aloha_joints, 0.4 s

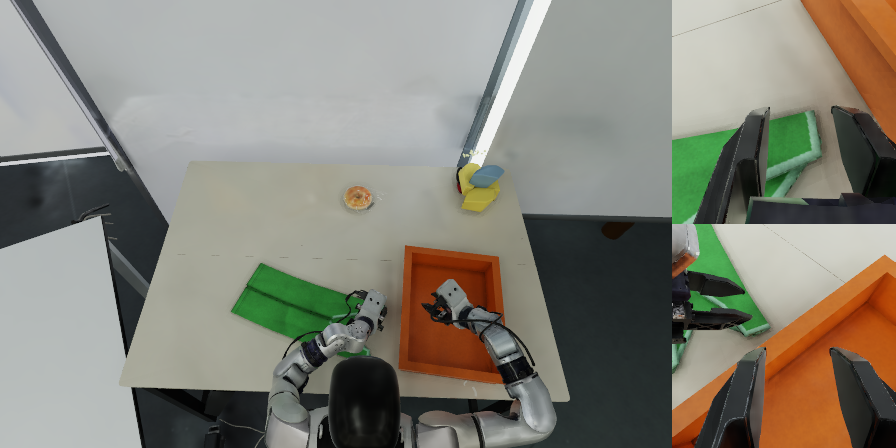R joints -39 -90 19 -14 77 39 29, 322 -173 172, 56 59 -58, 72 -70 -1, 36. L joints -50 15 -39 -7 -69 51 51, 350 -51 63, 74 -38 -55, -46 -89 0, 36. Camera -82 47 1122, 55 2 -84, 5 -100 0
[-0.870, 0.254, -0.683, -0.117, -1.203, 0.889, 0.894, 0.43, -0.678, -1.575, 0.337, -0.237, 1.346, 0.677, 0.510, 0.44]

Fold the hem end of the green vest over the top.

[-0.854, 0.161, -0.739, 0.005, -1.104, 0.803, 0.894, 0.44, -0.678, -1.575, 0.337, -0.237, 1.346, 0.677, 0.510, 0.44]
